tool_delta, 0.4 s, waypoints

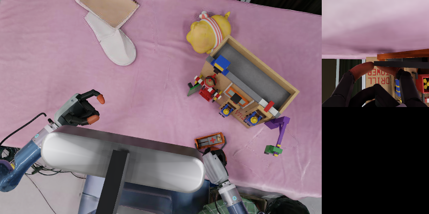R 218 1091 43, 55 49 68, -77 -1 63, 4, tips 28 109 104, 23 114 135, 4 69 73, -14 77 67, -32 79 67. L -170 800 143, 90 -42 -9, 23 30 93, 37, tips -17 91 121, -3 124 150, 7 71 81, 25 77 72, 45 80 77. Camera 1111, 0 98 18, 100 0 0

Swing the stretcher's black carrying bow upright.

R491501496510516482496t500500500l500500500 L500500500500500500503t500500499r500500500
